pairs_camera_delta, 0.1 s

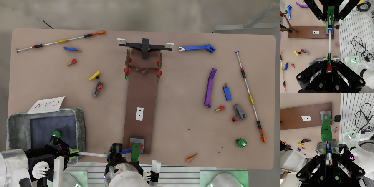R -96 210 621, -30 -1 95, -10 100 -2, 20. L -221 199 627, 52 8 85, -10 99 -3, 9. Camera 852, -2 -2 -100

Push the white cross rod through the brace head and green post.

R: position x=+0 y=+0 z=+0 grip=-20 | L: position x=+3 y=-1 z=+0 rotation rx=+0.1 ry=+0.0 rz=-0.1 grip=-9
